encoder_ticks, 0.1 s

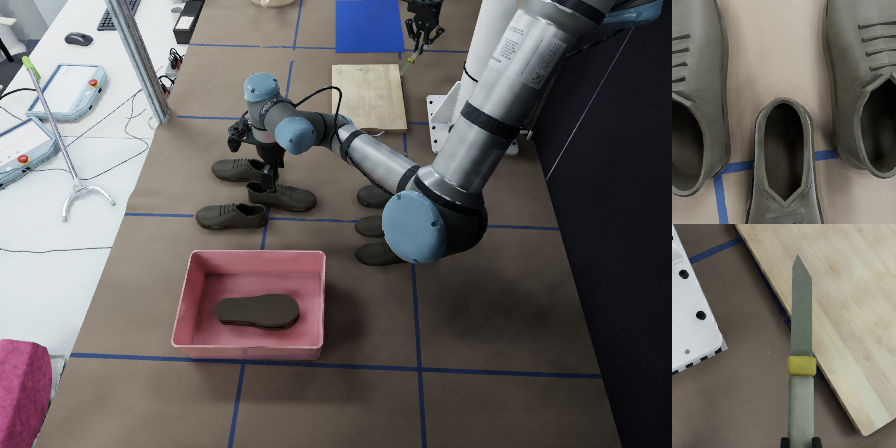R joints -1 -101 131 -62 81 28, 153 -251 102, 12 23 -97, 88 -47 0, 17. L joints -50 -119 -86 -100 -123 -44, 575 325 88, 0 0 -100, -13 -99 0, 88. Camera 382 1123 1031, 2 -57 -82, -100 -3 -1
2033,901,3534,1338,2971,2365,17,1477,692,1072,913,651,1552,88

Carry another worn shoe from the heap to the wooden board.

2033,901,3534,1338,2971,2365,0,1488,690,1103,880,657,1542,88
